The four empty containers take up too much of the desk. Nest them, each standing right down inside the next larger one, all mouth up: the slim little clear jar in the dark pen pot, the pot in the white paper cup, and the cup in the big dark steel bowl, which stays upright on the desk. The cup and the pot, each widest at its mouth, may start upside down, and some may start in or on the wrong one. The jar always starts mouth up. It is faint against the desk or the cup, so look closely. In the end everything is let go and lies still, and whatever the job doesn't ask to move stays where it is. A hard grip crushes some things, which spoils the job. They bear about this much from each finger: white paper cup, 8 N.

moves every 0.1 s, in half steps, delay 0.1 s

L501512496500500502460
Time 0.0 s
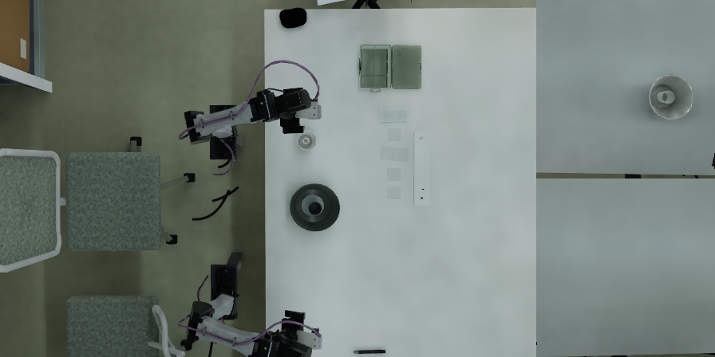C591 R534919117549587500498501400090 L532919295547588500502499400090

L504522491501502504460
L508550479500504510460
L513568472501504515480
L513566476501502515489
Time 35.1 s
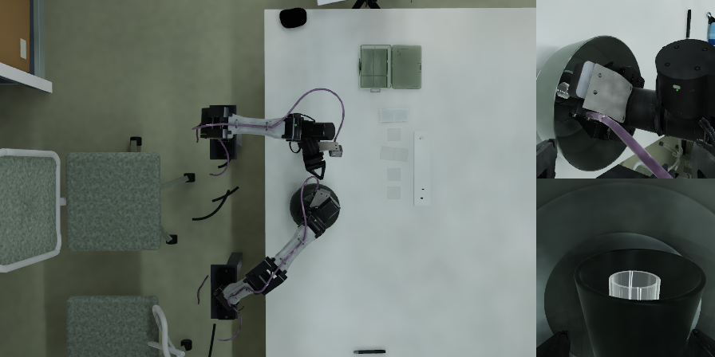C591 R547989211507598518594500465056 L549939245534556424502419442067

R502510498
R500510498
R500510498
R500510498
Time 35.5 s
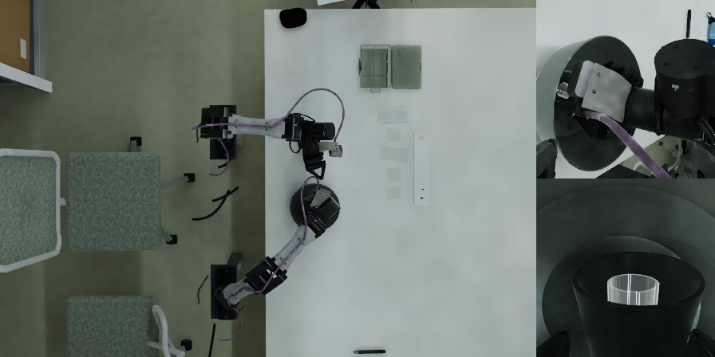C591 R547989211507598518594500465056 L549939245534556424502419442067

R500508498
hold
hold
hold
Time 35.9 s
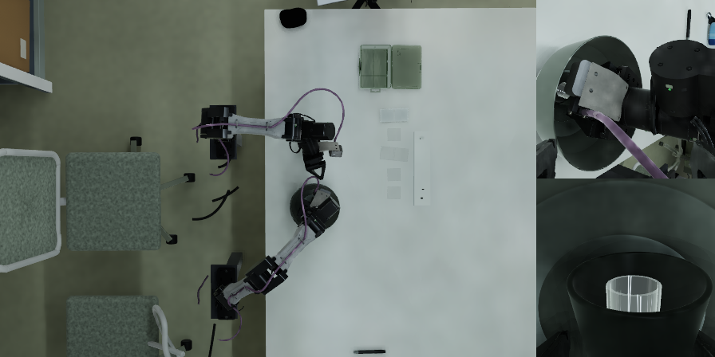C591 R547990211507598518593500463056 L549939245534556424502419442067

hold
R500498498500500500495
R500498498500500500495
R500498498500500500492
R500498498500500500492
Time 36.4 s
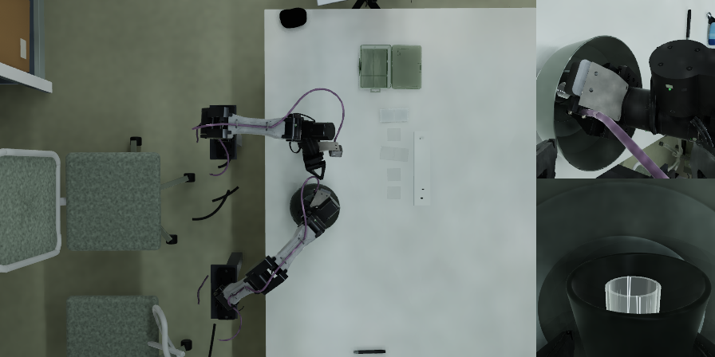C591 R547991211507598518593500463050 L549939245534556424502419442067

R500498498500500500492
R500498498500500500492
R500498498500500500492
R500498500500500500492
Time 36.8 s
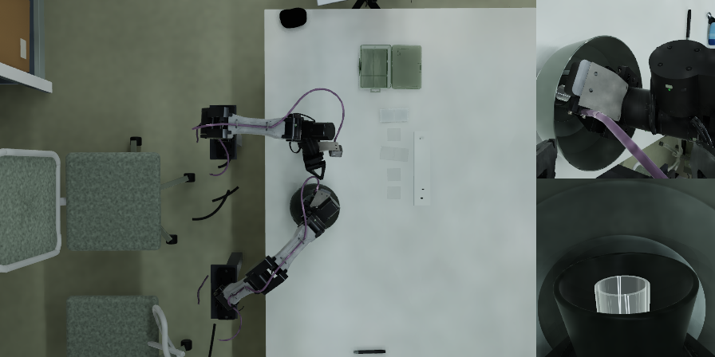C591 R547991211507598518593500463042 L549939245534556424502419442067

R500498500500500500495
R500498500500500500495
R500498500500500500506
hold
